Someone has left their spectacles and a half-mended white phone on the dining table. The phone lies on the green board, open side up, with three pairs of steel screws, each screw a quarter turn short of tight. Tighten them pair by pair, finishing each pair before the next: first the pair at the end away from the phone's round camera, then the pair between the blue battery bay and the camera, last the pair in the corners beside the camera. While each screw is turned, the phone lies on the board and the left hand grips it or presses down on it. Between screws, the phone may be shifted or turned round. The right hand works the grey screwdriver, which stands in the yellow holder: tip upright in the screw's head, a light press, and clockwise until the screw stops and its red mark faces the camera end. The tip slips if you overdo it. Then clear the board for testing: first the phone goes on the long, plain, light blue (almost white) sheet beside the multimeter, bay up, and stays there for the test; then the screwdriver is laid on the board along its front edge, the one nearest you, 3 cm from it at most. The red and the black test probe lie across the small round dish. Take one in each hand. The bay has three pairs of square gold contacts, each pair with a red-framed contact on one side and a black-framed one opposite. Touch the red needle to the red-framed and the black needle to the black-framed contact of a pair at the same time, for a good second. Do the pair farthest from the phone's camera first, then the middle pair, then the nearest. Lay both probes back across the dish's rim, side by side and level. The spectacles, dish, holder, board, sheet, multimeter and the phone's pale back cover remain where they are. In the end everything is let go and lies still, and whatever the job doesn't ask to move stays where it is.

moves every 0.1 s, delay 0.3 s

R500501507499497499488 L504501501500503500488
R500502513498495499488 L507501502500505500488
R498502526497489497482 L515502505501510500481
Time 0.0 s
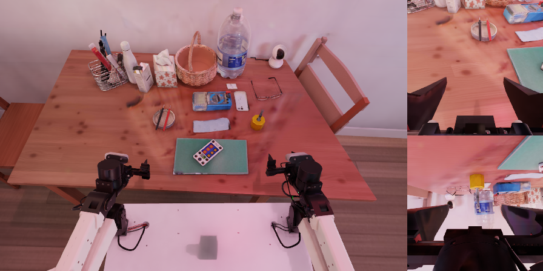C559 R574698346489548587401495490088 L441703348516557580401506516088

R498500535498485496487 L520503506502514500486
R498496532500487497493 L518501505502513500492
R497496533501486496487 L520500506502514500486
R498501535498485495488 L522501507502515500487
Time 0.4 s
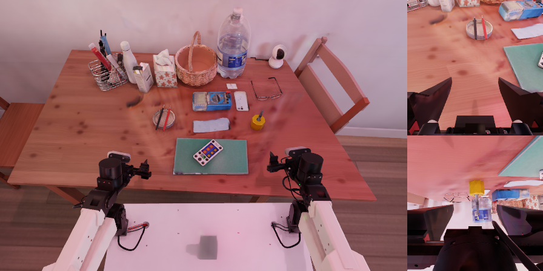C559 R575701352484555582401495484069 L444704349522558579403505523069

R499503533497486496493 L522501507502515500493
R498502533497485496487 L522501507503516500487
R498504534496484496488 L523501507503517500488
R499505529496486496493 L522500506503515500493
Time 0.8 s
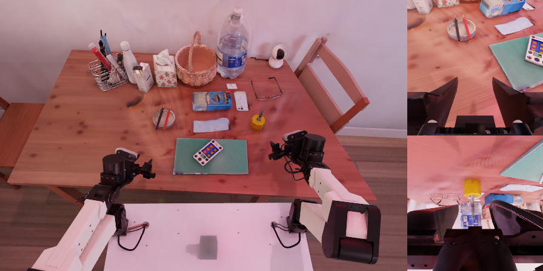C559 R575702364473560575405498468054 L451706351534558574408505539053

R499507528495485496493 L523500506503516500486
R499508531494484496494 L526499508503518499487
R499508524495487497500 L522498507503515499492
R498507515495491498500 L524498507504516499487
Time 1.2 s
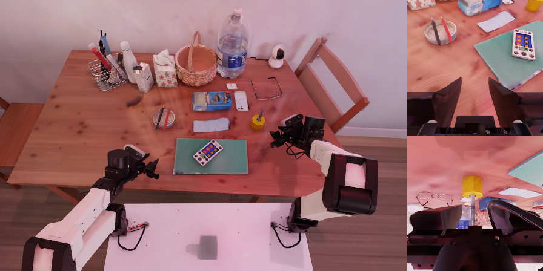C559 R575703377464566566412500452041 L458709352546559566416505555039

R498505512496492499500 L527501507503519500487
R498504507497495500500 L530502507503521500483
R498504500498497501500 L527501506503520499489
R498503498 L521501504503516499495
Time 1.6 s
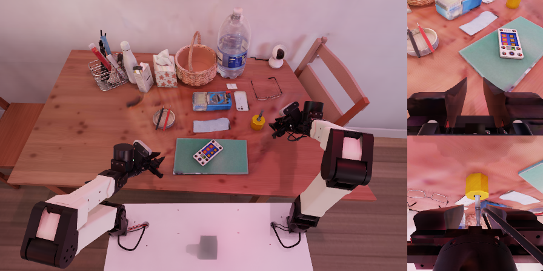C559 R576705387458571557420501440037 L467711354558558557428504569021

R498502499 L518500503502513499494
R499502499 L516500502502511499495
R499502499 L514500501501510499500
L512500500501509499500
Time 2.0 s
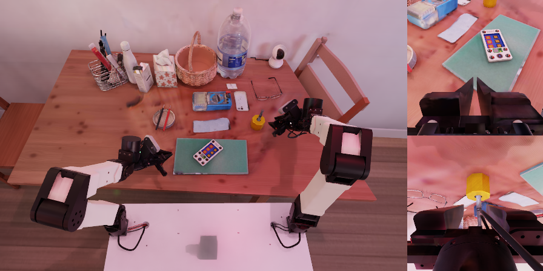C559 R576706388457572555422501438037 L475712357569557545444503583003

L511500500500508499500
L508501499500506499500
L508501499500506500500
L509501499500506500500
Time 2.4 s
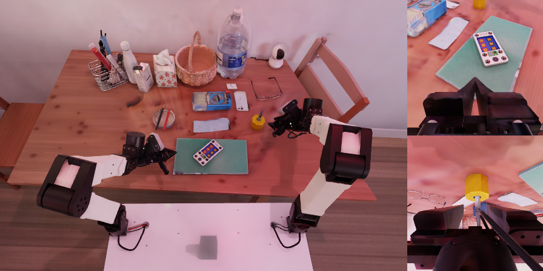C559 R575706388456572554422500437037 L479712358573557538453501588000

L508500499500506499500
L506501497499504499500
L504500497499503499500
L503500497
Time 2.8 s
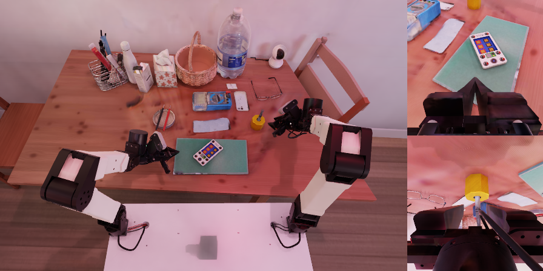C559 R575706388456572554422499437037 L481713358575557535458500591000

L502500498
L502500498
L502500498
hold
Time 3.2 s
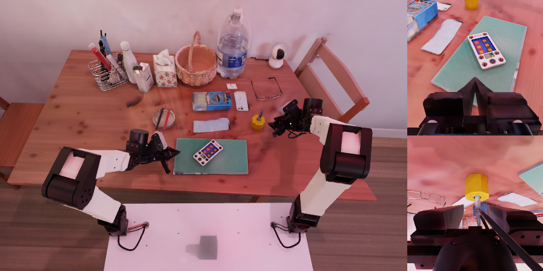C559 R575706388456572554422499437037 L482713358575557533459501591000

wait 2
R496503503498501498500
R493505507497501497500
R488511513494503495500
R487514515492505494500
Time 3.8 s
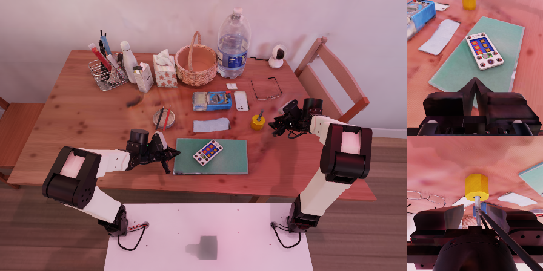C559 R575706388456572554422500437037 L482713358576556532460501592000

R490512511493505494500
R493510509494505495500
R494509509495504496500
R494508508496503497500
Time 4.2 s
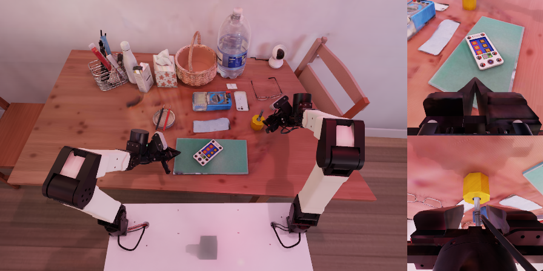C559 R570709393461578550421500438037 L482713358576556532461501592000

R495506506497503497500
R496504506498502498500
R496504506
R496504506
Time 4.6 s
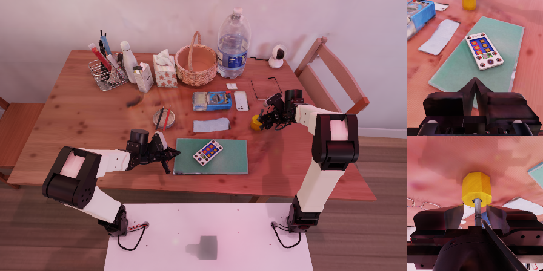C559 R568712396466582546420500440037 L482713358576556532461501592000

R497503504
R498501504
R498501504
R499502503
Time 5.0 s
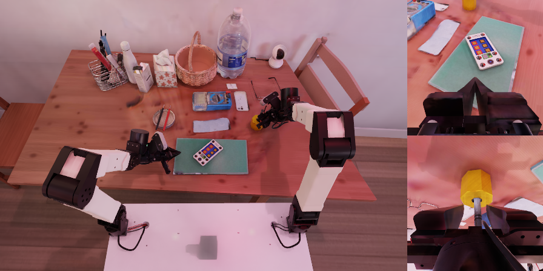C559 R566713398467583545419500441037 L482713358576556532461501592000

R500502502
R500501501500502499463
R500500501500502499463
R500500501500501499477
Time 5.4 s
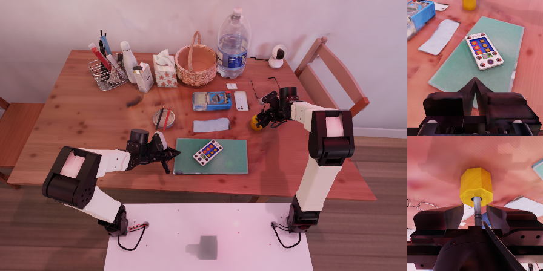C559 R565713399467583545419500441037 L482713358576556532461501592000

R501500501500501499489
R501500501500501499489
R501500501500501499490
hold
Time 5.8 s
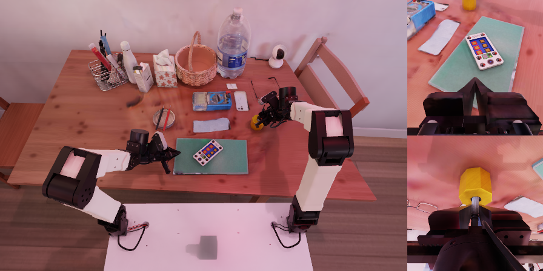C559 R565713399467583545419500441011 L482713358576556532461501592000

hold
hold
hold
R501496501 L503501502499502499500
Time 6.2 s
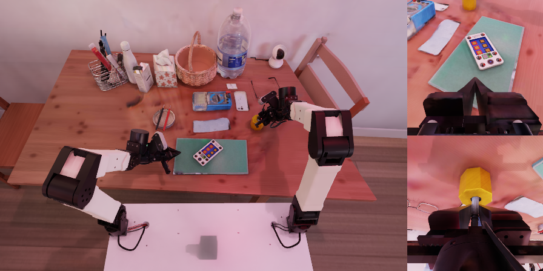C559 R565713399468583545419500442011 L482713358576556532461501592000

R501491501 L506502503499504499500
R500481500 L513504506498509498500
R500472500 L518505509497514497500
R499468499 L523507510496517495500
R498469497 L524508509495519495500
R494476492 L525508508495519495500
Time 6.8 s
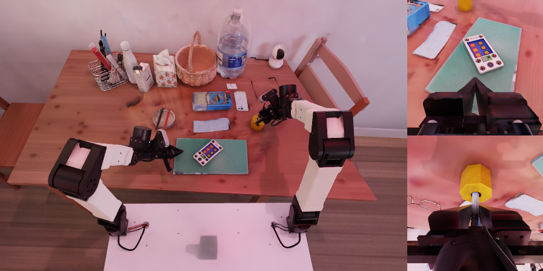C559 R565709400469584545418501442011 L486714360579556525467505594000

R490482489 L525508508495519495500
R484490485499496502490 L523508506495518495500
R481495484499492502490 L521508505495518496500
R477501481499486502490 L515506502496513497500
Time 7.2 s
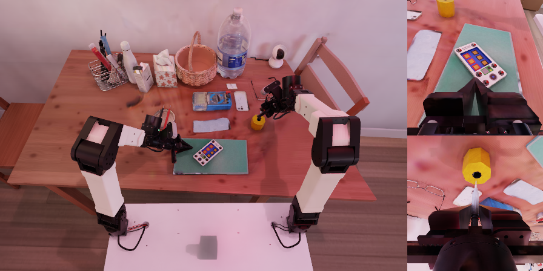C559 R564699399470583546418502442011 L495717365586551503490512599000

R474504479499481501490 L509505499496509498500
R472505478499477501490 L504503498497505499500
R472505477500476502490 L501502497
R472506477499475502490 L500501496
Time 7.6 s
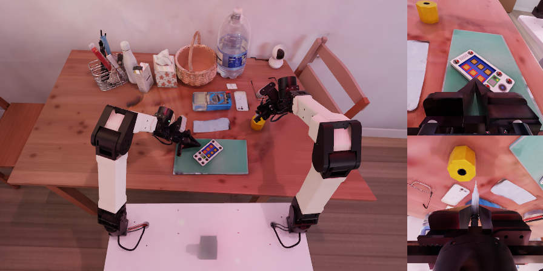C559 R558698394465583542424501435011 L503719368587546484509516598000

R472507477499475502490 L500501497
R472507476499475502490 L500501498
R472506476499475502490 L500501498
R472506476499475502490
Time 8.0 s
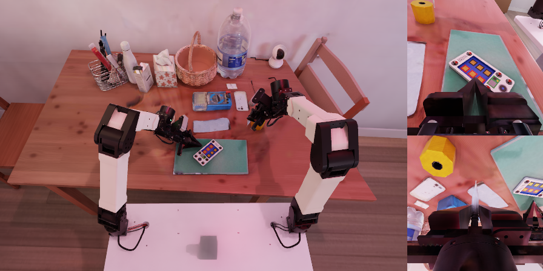C559 R549700388455584531445501416011 L503719368587546481512517598000

R472506476499475502490
R472505475499476503490
R473505475499476503490
R474505476498476503490
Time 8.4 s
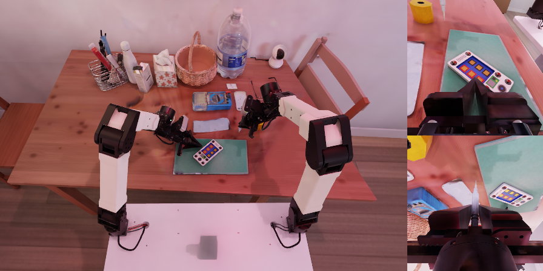C559 R540703381448584516472501404011 L503719368587546480513518598000

R477504478498479502490
R483503481498484502490
R486502484498487502490
R487501486498488503490
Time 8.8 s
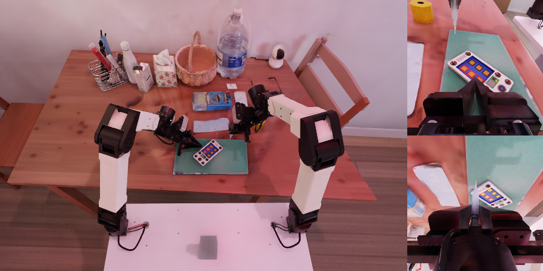C559 R531705375445584501500501400011 L503719368587546480513518598000

R488501486498490503490
R490500487497492503490
R491500489497493502490
R493499490497494502490
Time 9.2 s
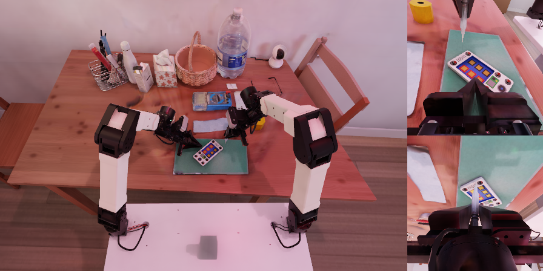C559 R527707371446584493516502401011 L503719368587546480513518598000

R493500490497494502490
R493500490497494502490
R493500490497494503490
R495499491497496503490
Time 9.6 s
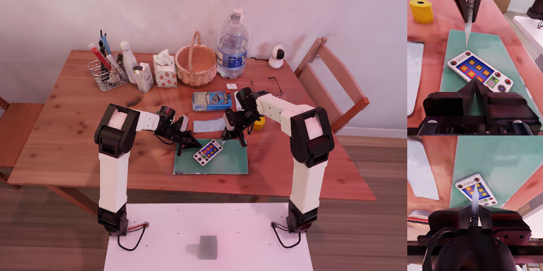C559 R525707369447584489523501403011 L503719368587546480513518598000

R496498493497498503490
R497498494497499502490
R497498494497499502490
R497498494497499502490
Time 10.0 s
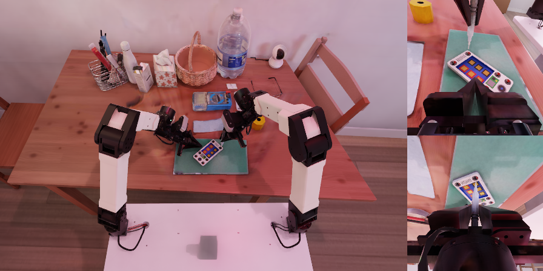C559 R523708368447584486528501404011 L503719368587546480513518598000

R498499494497499502490
R498499495
R499499497
R499500498
hold
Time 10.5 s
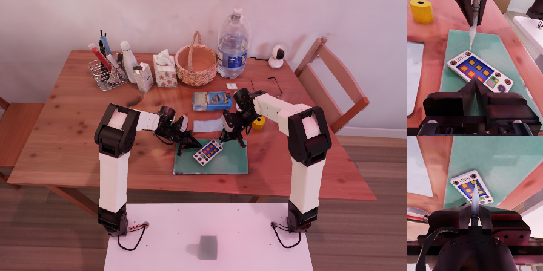C559 R523707367447583485528500404011 L503719368587546480513518598000

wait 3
R500501503502494499490 L501504499
R500502507504488499490 L503508498
R501504505504488499490 L503510499
R503505501502491498490 L501509501
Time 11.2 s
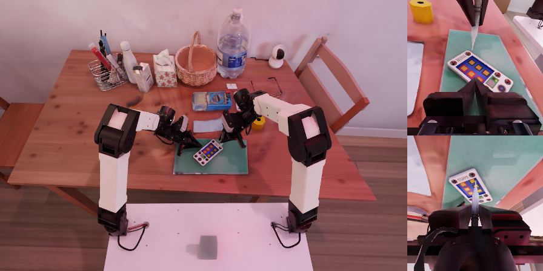C559 R522707367446583483530500404011 L503720368587546480513518598000

R503507500501496498490 L499508502
R503508501 L497508502
R502508501 L496510503
R502508502 L496509502501499503500
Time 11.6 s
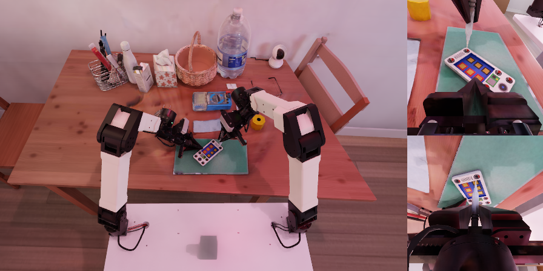C559 R522709369448583479541502409011 L504722367587544480514518597000

R503509502 L496509502502499504500
R503507502 L496509502502499504500
R502504502 L496509502501498504500
R502502502 L496509502501498505500
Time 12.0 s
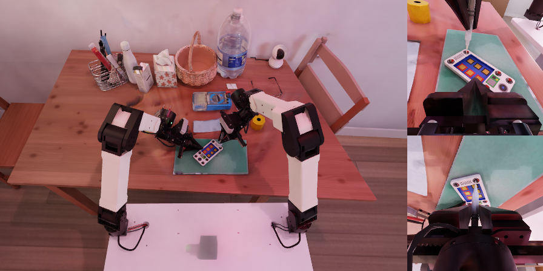C559 R522711368449583479542502409011 L504722367589541479515518597000

R502502502 L496509502501498505500
R502502502 L496509502501499505500
R502502502 L496509502501499505500
R502502502 L496508502500498505500
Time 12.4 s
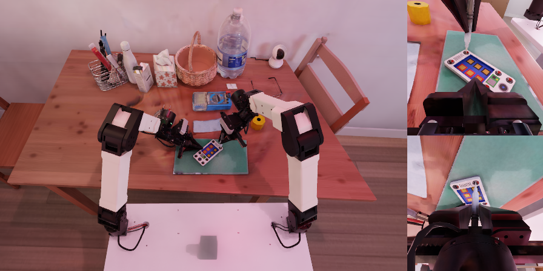C559 R523712368449583479542502409011 L504722367589541479515517597000

R502502501 L497508502500498505500
R502502501 L497508502501498505500
R502502501 L496508502501499505500
L497508502501499505500
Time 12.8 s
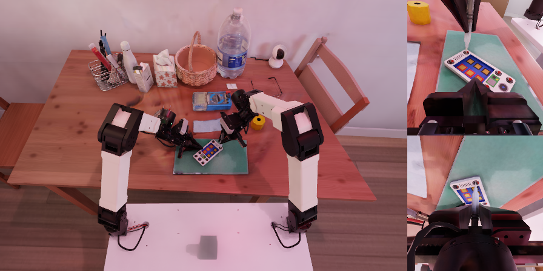C559 R523712368449583478542502409011 L504722367589541479515517597000

L496508502501499505500
L496508502501499504500
L497508502501499504500
R501501501500508499490 L497508502501498504500
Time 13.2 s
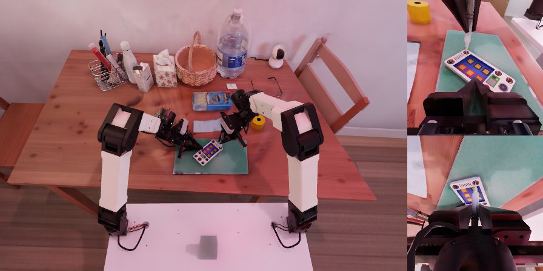C559 R523712368449583478542502409011 L504722367589541479515517597000

R501502501501517498490 L497508502500498504500
R501502502501523497490 L497508502501499504500
R501502503500524497490 L497508502501499504500
R501502503500525498490 L497508502500499505500
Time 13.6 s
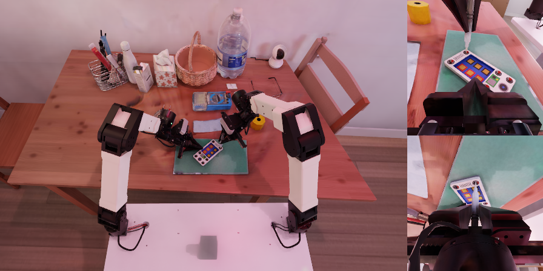C559 R523712368447583482537503407011 L504722367589541479515517597000

R501502503499525498490 L497508502500499504500
R501502503499525497490 L497508502501499504500
R501501503499525497490 L497508502501499504500
R502502502499526498490 L497508502501499504500
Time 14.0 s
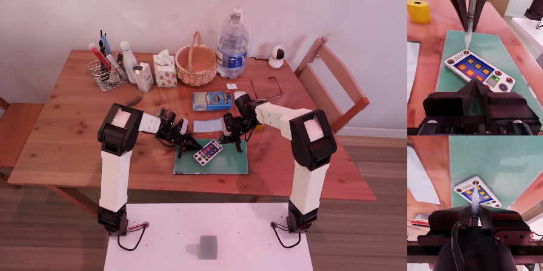C559 R522712368444583498510504401011 L504722367589541479515518597000

R502502502499526498490 L497508502501499504500
R502502502499526498490 L497508502501499504500
R502502502499526498490 L497508502501499504500
R503502502499526499490 L496508502501499504500
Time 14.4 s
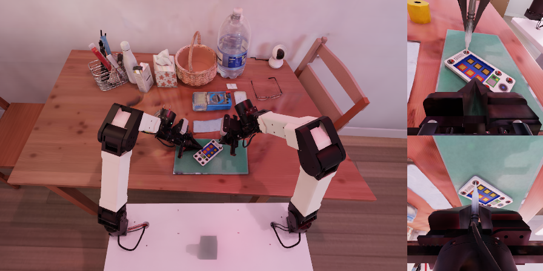C559 R522712368447584513480503402011 L504722367589541479515518597000

R503502501499526499490 L497508502501499504500
R503501501499526499490 L497508502501499504500
R503502501499526499490 L497508502501499504500
R503502501499525499490 L497508502501499504500
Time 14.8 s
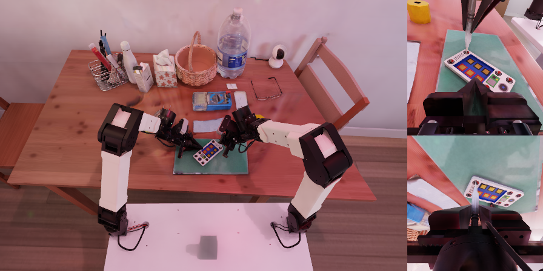C559 R522712368454584528452503412011 L504722367589541479515518597000

R503501500499525499490 L497508502501499504500
R503502500499526500490 L497508502501499504500
R503502500499526500490 L497508502501499504500
R503502500499526500490 L497508502501499504500
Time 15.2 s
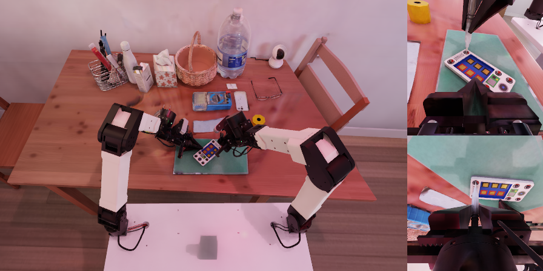C559 R521712368465585540429504430011 L504722367589541479515517597000

R503502499499525500490 L497508502501499504500
R503501500499522500490 L497508502501499504500
R503501500499519500490 L497508502501499504500
R502493500499513500490 L497508502501499504500
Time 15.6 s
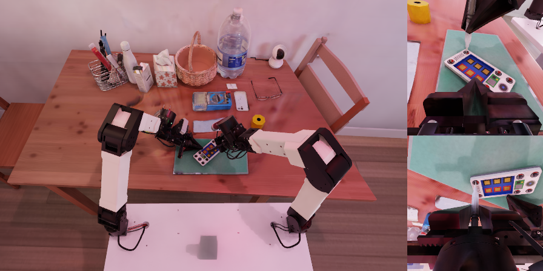C559 R521712368479585549411504455011 L504722367589541479515517597000

R502484501500509501490 L497508502501499504500
R502483501500497500490 L497508502501498504500
R499484500500486501490 L497508502501499504500
R494489500500478502490 L497508502501499504500
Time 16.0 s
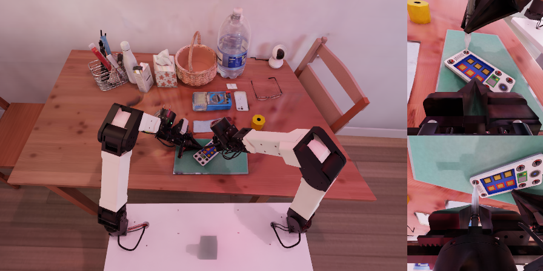C559 R521711369490585551404505473011 L504722367589541479515517597000

R490492499500475503490 L497508502501499504500
R488493500500474503490 L497508502501499504500
R487492501500474503490 L497508502501499504500
R487492501500474503490 L497508502501499504500
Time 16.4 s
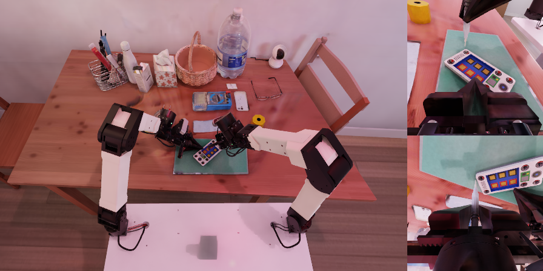C559 R523708369484586549409506459011 L504722367589541479515517597000

R486493501500474504490 L497508502501499504500
R486494500500474504490 L497508502501499504500
R486493500500474503490 L497508502501499504500
R486493500500474503490 L497508502501499504500
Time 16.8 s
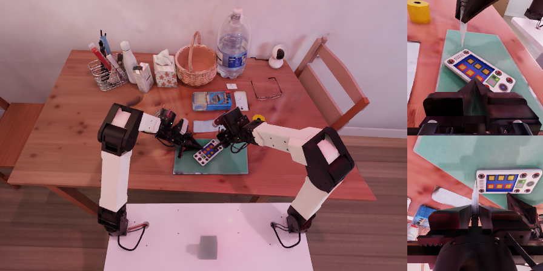C559 R522708371471586541424506435011 L504722367589541479515517597000

R487493499500473503490 L497508502501499504500
R487494498499473503490 L497508502501499504500
R487493498499474504490 L497508502501499504500
R488494497499474504490 L497508502501499504500
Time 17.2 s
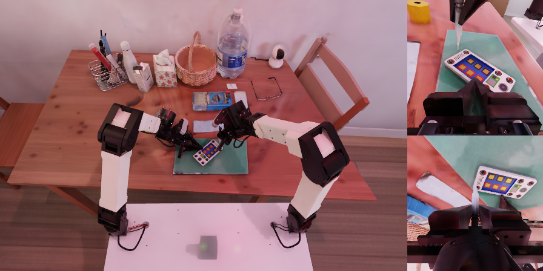C559 R520708373460586531446505416011 L504722367589541479515517597000

R489493496499474504490 L497508502501499504500
R489493495499474504490 L497508502501499504500
R489493495498474504490 L497508502501499504500
R490493495498474504490 L497508502501499504500
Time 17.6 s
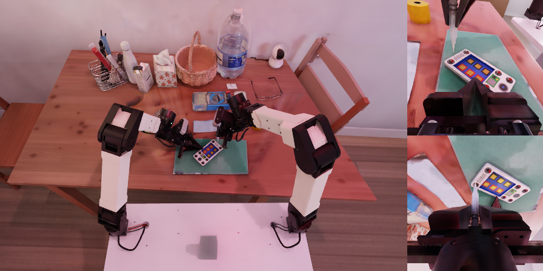C559 R518709375453587517474504404011 L504722367589541479515517597000

R492493493498474504490 L497508502501499504500
R493493491498475504490 L497508502501499504500
R493494490498475504490 L497508502501499504500
R494494490498483504490 L497508502501499504500
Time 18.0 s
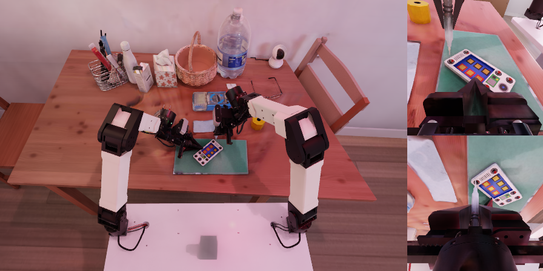C559 R517709376450587501503503400011 L504722367589541479515517597000

R494493491497492504490 L497508502501498504500
R494492494497498504490 L497508502501499504500
R493492495498499505490 L497508502501499504500
R493492495498499505490 L497508502500499504500
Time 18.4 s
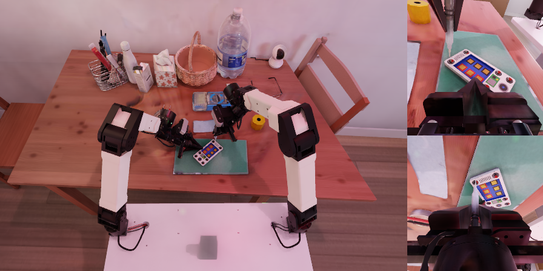C559 R517709376452587489527503404011 L504722367589541479515517597000

R493491495498499505490 L497508502501499504500
R495493497498500503490 L497508502501499504500
R497494498 L497508502501499504500
R498496498 L497508502501499504500
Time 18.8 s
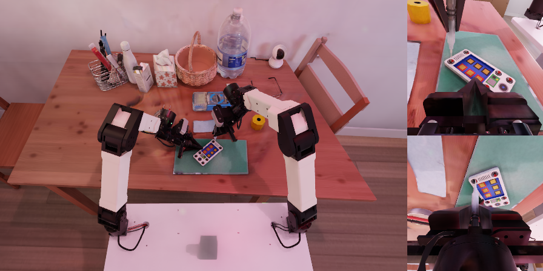C559 R516709375450586488528503404011 L504722367589541479515517597000

R499498499 L497508502501499504500
L497508502501499504500
L497508502501499504500
L497508502501499504500
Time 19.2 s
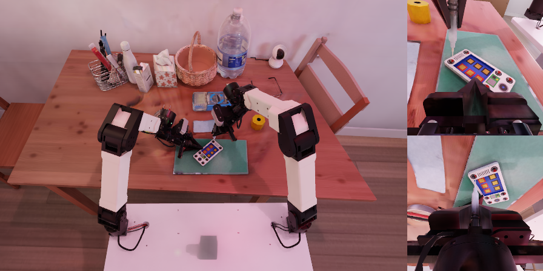C559 R515707375449585487529502404011 L504722367589541479515517597000

R500501503500494501490 L497508502501499504500
R500502506499488503490 L497508502501499504500
R502506503498488502490 L497508502501499504500
R504508499498491500490 L497508502501499504500
R502508498499495500490 L497508502501499504500
R502509499 L497508502501499504500
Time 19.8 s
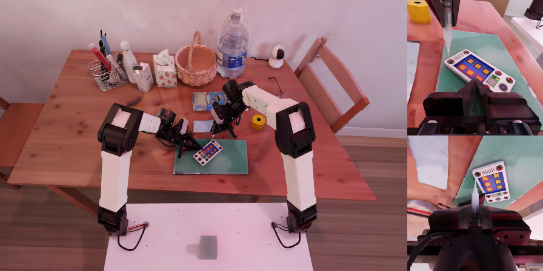C559 R515707377448583482536503407011 L504722367589541479515517597000

R501509500 L497508502501499504500
R502510501 L497508502501499504500
R502511501 L497508502501499504500
R503509501 L497508502501499504500
